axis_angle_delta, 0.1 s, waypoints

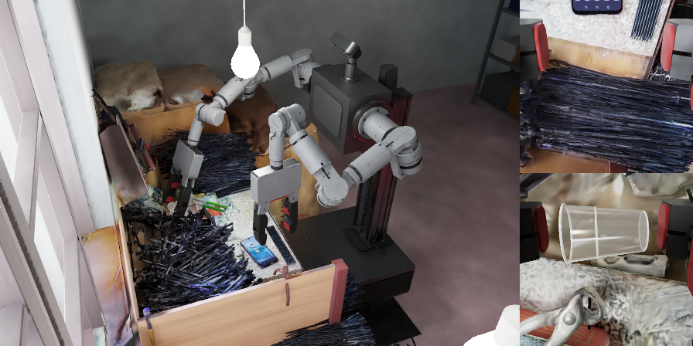R 729 -150 23, 40 16 -90, 18 -98 -10, 106. L 435 318 167, 0 3 -100, -99 -14 0, 106. Camera 922 1469 1288, -29 -77 -56, -94 35 0

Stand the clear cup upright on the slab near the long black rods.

right position: 0.1 0.0 -0.1; rotation: 0.43 -0.90 0.03 0.2; gripper: 10.5
left position: 0.0 0.0 0.0; rotation: -0.87 0.30 0.39 0.3
